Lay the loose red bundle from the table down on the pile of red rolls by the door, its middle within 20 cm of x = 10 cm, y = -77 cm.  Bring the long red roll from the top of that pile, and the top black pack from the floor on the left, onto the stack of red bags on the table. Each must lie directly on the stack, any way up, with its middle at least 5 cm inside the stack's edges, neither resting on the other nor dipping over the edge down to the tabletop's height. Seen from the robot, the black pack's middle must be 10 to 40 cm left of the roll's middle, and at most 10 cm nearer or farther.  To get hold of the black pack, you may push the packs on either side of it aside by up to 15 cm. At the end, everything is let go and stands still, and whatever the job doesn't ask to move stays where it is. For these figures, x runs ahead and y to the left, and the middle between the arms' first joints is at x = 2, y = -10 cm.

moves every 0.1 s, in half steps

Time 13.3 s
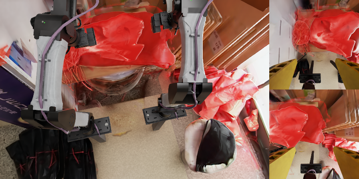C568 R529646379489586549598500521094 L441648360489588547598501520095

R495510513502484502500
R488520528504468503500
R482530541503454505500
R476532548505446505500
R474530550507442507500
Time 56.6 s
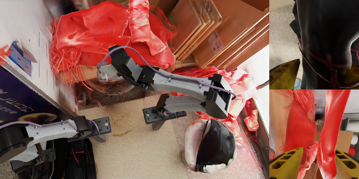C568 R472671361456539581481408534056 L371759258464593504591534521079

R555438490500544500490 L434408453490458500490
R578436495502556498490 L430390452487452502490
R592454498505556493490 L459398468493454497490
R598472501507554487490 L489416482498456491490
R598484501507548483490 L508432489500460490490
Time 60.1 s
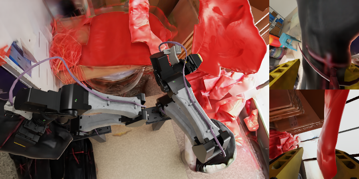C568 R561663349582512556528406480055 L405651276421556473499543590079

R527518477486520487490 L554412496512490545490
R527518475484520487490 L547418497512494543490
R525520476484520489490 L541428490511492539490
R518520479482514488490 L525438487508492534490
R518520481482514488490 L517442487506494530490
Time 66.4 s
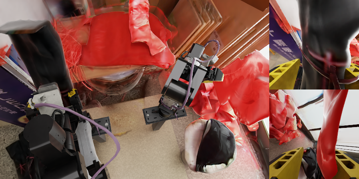C568 R597698340589539475531410471054 L438623297463531587593514535079

R559552530511500508490 L480506570477518481490
R554546527511500508490 L482504560481514484490
R555548533509496506490 L485506566478512486490
R555544543511492504490 L488508571480510488490
R555546543512492502490 L489506565482508488490
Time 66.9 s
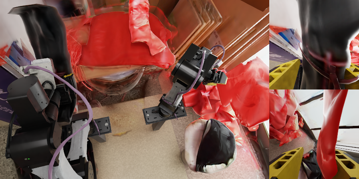C568 R607710341586543471535411471054 L435626313479552583598508519079

R549548542509490504490 L492508572481506492490
R545548541510488502490 L491508576482500497490
R545550543508488502490 L488506581482496499490
R537538540510488502490 L489500559490496500490
R531544539508486502490 L496502560489496502490
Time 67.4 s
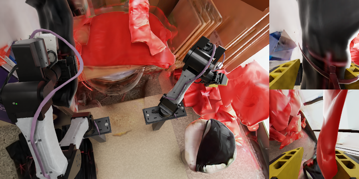C568 R612720343585544472538411475054 L434630328484566573599508514078

R529552540508484502490 L503504560491498504490
R527564540506484501490 L502506562491496506490
R522572535504482503490 L499512569488490510490
R520568532504482501490 L497516569488488512490
R521564530504482501490 L502514562489490514490
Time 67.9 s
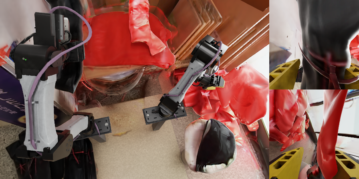C568 R615734346585545475542411483054 L437636345482576563598515510078

R515566527504482501490 L503518560491488515490
R512566523504482501490 L504516554493488517490
R506566520502482500490 L505516550493488517490
R503568515502482500490 L505520550492486521490
R501568515502482498490 L507524550491486523490
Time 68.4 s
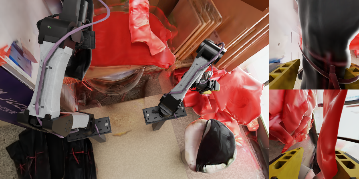C568 R614748345586546477545411493054 L443644360476580555597524509078

R500564512504482499490 L506524544493486525490
R504560513513488498490 L504524542495486527490
R508556514519492496490 L505526540494486529490
R511552516524496492490 L501522535496486530490
R508550514524496494490 L503526535496486532490
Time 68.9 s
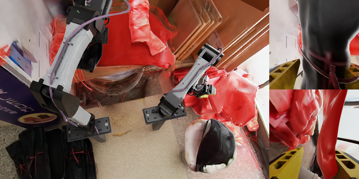C568 R614760344587544480544410494054 L451655373466580549593535508078

R502548513521496496490 L504526533497486534490
R502544511521496496490 L503524529497488536490
R502544511521496498490 L503526527499488538490
R500544510518496500490 L501528525500488541490
R498544508516496501490 L498524522502488543490
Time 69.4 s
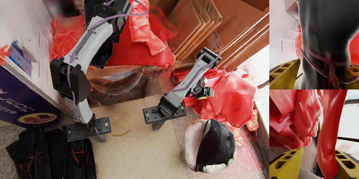C568 R615767345589542481540409488054 L460667384455577546588547507078

R497546507514496503490 L488522530496488540490
R493546505511494504490 L479518537491486537490
R491546502507494505490 L472514539489486537490
R488540500505494507490 L465516532483486537490
R488532500504494509490 L458516516479486537490
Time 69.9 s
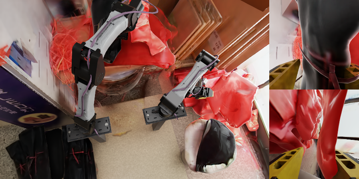C568 R617771346590540482537409483054 L467679398448574542584554508078

R486526497502492511490 L452510505477488536490
R486526497502492511490 L446502494477488536490
R486526497502492511490 L443496481479490535490
R486526497502492511490 L441498476479492533490
R486526499502492511490 L442504472480492531490
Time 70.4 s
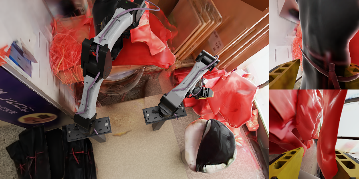C568 R617772346590540482537409482054 L468683402444574538581558506078

R488524500500492510490 L442506472480492529490
R488522500498492510490 L442510472478492528490
R488518500496494509490 L442514472478492528490
R488516500494494509490 L442520474476492528490
R490516500494494509490 L444522473474492528490
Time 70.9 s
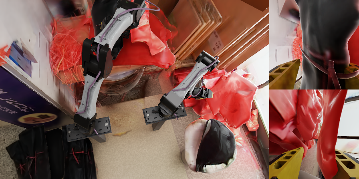C568 R616772346590540484537409479054 L467684403443573537580559506078

R490516498492496509490 L444522473474492528490
R492514498492496509490 L445522471475492526490
R492512498494496509490 L445522469475492526490
R492512498495496507490 L445520469475492526490
R492512498495496507490 L445520469475492524490
R492512498495496507490 L445520469475492524490
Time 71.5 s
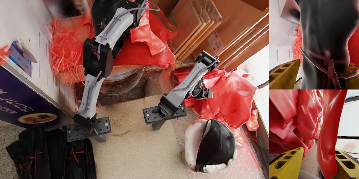C568 R616773346590541484537409479054 L467684403441572537579561506078

R492512498495496507490 L447520467475494522490
R494512499495496507490 L453520468478494520490
R494512499495496507490 L457520467476494518490
R494512499495496507490 L466518467477496516490
R494510499495496507490 L478516465477498512490
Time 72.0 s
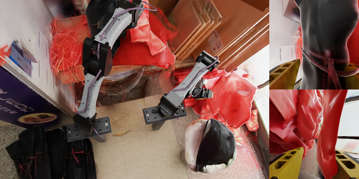C568 R616773346590541484537409480054 L462685404437569535575565508078

R494510499495496507490 L485514464478500508490
R494510499495496507490 L487512463478500506490
R494510499495496507490 L489510463478500506490
R494510499495496507490 L492508466479500502490
R494510499495496505490 L494508466480500500490
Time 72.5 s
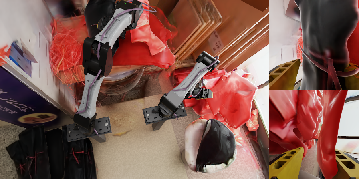C568 R616773345590541484537410480054 L461686404434567534573568508078

R494510499495496505490 L496506467480500500490
R494510501495496505490 L498506469482502500490
R494510501495496505490 L499506471482502500490
R494510501495498505490 L501506474484502501490
R494510501495498505490 L503504476485502501490
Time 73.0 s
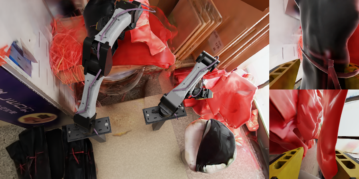C568 R616773345590541484538410480054 L459686402433567531572569506078

R494510501495498505490 L504504480488502500490
R494510499495498505490 L508504489492502498490
R494510499495498505490 L509502496496504497490
R494510499495498505490 L511502498
R494510499495498505490 L510500500
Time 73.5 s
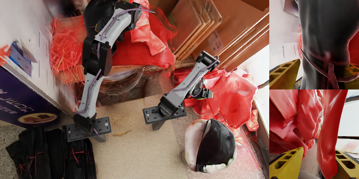C568 R616773345590541484538410480054 L458686400432568528571570504078

R494510499495498505490 L508500502
R494508499495498505490 L506500501
R494508499495498505490 L506500501
R494510499495498505490 L506500503
R494510499495498505490 L506500503
R494508499495498505490 L507498503
R494508499495498505490 L507498503
R494508499495498505490 L506498503
R494508499495498505490 L506498503
R496508499495498505490 L507498503
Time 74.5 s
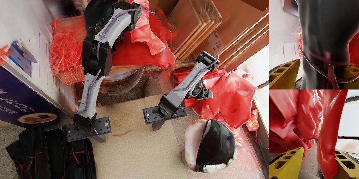C568 R616773345590541484538410480054 L458687400432568527571570503078

R496508499495498505490 L507498503
R496508499495498505490 L507498503
R496504499495498505540 L507498503501500496517
R496500499495498505540 L507498503501500496518
R501490496500504498532 L506498503501500496516
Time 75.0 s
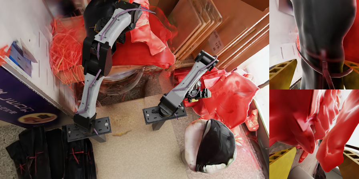C568 R610780346583554490554416497091 L460687399434571526573568498094

R540446492521528467500 L496492509509496504500
R562428494531536455500 L494492511513494505500
R569418493532542449500 L494492511513492505500
R544402496535544448500 L510476500522494504500
R520388500535546446500 L527460487528494503500
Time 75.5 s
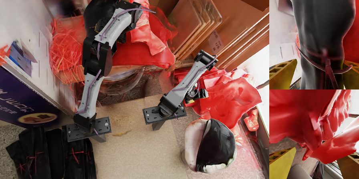C568 R605784346578562493563422506093 L460687399435571526574567499094

R497374506535544448500 L540444471534498503500
R494362511535544444500 L546426462539500499500
R509342516543548447500 L532400451542508496500
R537358511543550445500 L507406475537504497500
R540350512546548450500 L491392474540508495500
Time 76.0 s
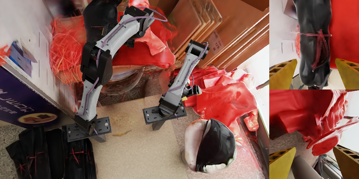C568 R591775348575566494567426510093 L471680389439570537576565503094

R544344517547544456500 L483384472542516492500
R547360511543542457500 L479410480533514496500
R550352526546538462500 L484394477536520495500
R556386525543538459500 L490418498531514498500
R558400517539536457500 L489446502522510504500
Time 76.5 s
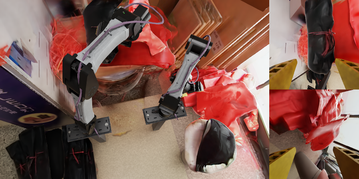C568 R588761349570571494571430504093 L470666381449570551583556506094

R562422516536536452500 L492464511517506507500
R564428515536536450500 L491474515515502509500
R568424519537536448500 L489474512515502509500
R569422522539536446500 L488470512515500509500
R569424522537536446500 L486472509515500509500
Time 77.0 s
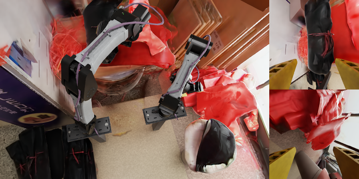C568 R587760348569572493573431502093 L470665382451569553583556504094

R566426519533532447500 L486472508513498509500
R559430513528530452500 L487476504511498506500
R549440508522524459500 L491484504507498505500
R540450502515520466500 L495492503
R529462497507514473500
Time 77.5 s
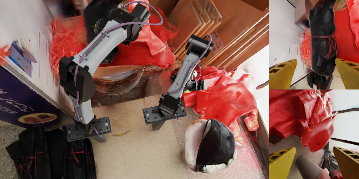C568 R593755351577564495563423486093 L468662383448564557581558508094

R522470494502510478500
R515478495499508484500
R509486494498504489500
R505494495497502493500
R501498496
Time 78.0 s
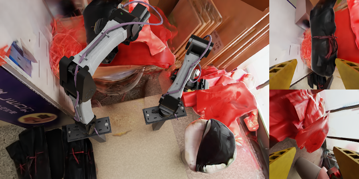C568 R596751351583556493554418480093 L468661383448564557581559508094

R497502495
R495506495495498503500
R495506495495498503500
R495506495495498503500
R494506497495498503500
R496506497
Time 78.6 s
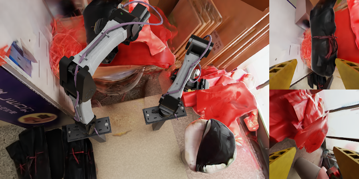C568 R596750351583555492553417481093 L468661383448564557581559508094

R496506497
R497506495
R496506497
R498504500
R498504500
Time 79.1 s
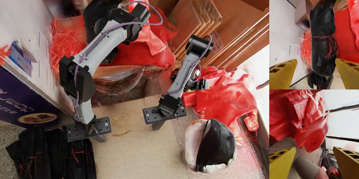C568 R596751351583555492553417482093 L468661383448564557581559508094

R498504498
hold
hold
R499500504
R501500504
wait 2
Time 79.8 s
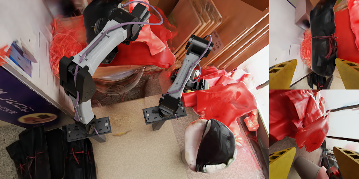C568 R596751350582556491554418482093 L468661383448564557581558508094

hold
hold
hold
hold
hold
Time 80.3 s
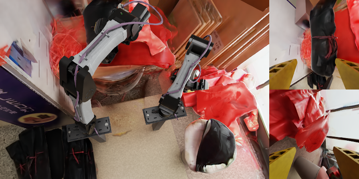C568 R596751350582556492554418482093 L468661383448564557581558508094

done
